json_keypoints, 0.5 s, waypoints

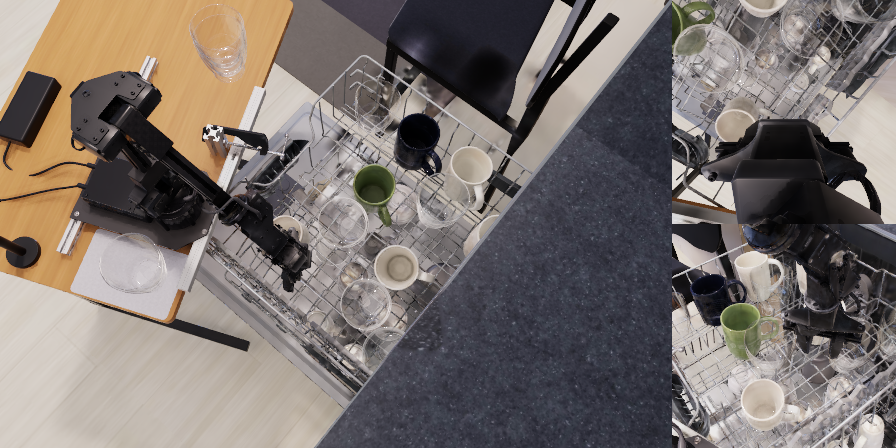R 235 -47 207, 13 7 -99, 23 -97 -4, 27. Camera 366 -236 1118, -9 29 -95, 96 29 0
{"arm": {"points": [219.4, -55.0, 325.5, 229.8, -23.9, 207.7, 240.3, -69.6, 205.9]}}

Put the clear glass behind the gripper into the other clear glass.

{"arm": {"points": [307.8, -40.8, 236.9, 315.4, -1.6, 121.2, 340.9, -42.1, 119.1]}}
